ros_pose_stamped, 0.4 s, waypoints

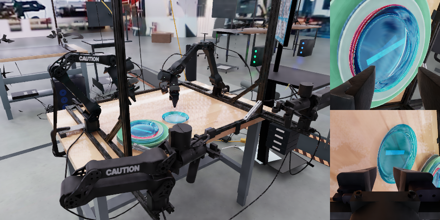R -44 -43 52, -56 35 -75, -61 44 66, 30. L -99 275 165, -59 -22 -77, -71 -30 63, 35. Camera -1100 775 611, 75 -53 -41, -57 -82 0
right_pose: {position: {x: -0.0438, y: -0.0433, z: 0.0521}, orientation: {x: 0.432, y: -0.830, z: -0.304, w: 0.178}}
right_gripper: {position: 0.0299}
left_pose: {position: {x: -0.0993, y: 0.2747, z: 0.1652}, orientation: {x: 0.782, y: -0.524, z: -0.195, w: 0.274}}
left_gripper: {position: 0.0345}

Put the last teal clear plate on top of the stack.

right_pose: {position: {x: -0.0369, y: -0.0450, z: 0.1171}, orientation: {x: 0.384, y: -0.853, z: -0.315, w: 0.160}}
right_gripper: {position: 0.0354}
left_pose: {position: {x: -0.0994, y: 0.2745, z: 0.1655}, orientation: {x: 0.782, y: -0.525, z: -0.195, w: 0.274}}
left_gripper: {position: 0.0348}
